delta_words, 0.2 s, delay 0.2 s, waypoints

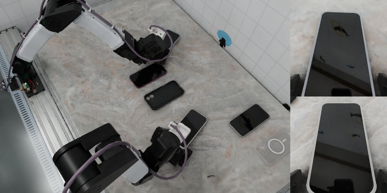R 117 819 339, 51 58 63, 77 0 -63, 91. L 63 818 756, 46 55 70, 84 -2 -54, 91. Camera 832, 0 85 53, 100 0 0

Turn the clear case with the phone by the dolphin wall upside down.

R down 8 cw 1 open 1 L left 3 down 22 near 3 tipnear 1 cw 2 tipleft 2 open 1
